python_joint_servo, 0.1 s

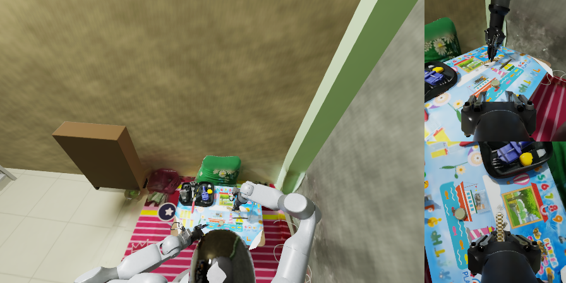R joints 47 69 -113 80 80 -30 -30, 537 -101 38, 5 21 -98, 96 -26 -1, 16. L joints 58 -31 14 -123 -42 22 -4, 385 44 66, 56 -63 -54, -75 -67 0, 43. Camera -43 26 1274, 70 4 -71, 9 -100 3
right.servo_j([0.827, 1.203, -1.971, 1.388, 1.391, -0.520, -0.524])
right.gripper.move(0.016)
left.servo_j([1.020, -0.541, 0.242, -2.151, -0.735, 0.377, -0.078])
left.gripper.move(0.043)

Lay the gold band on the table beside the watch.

right.servo_j([0.874, 1.185, -2.009, 1.505, 1.408, -0.499, -0.469])
right.gripper.move(0.000)
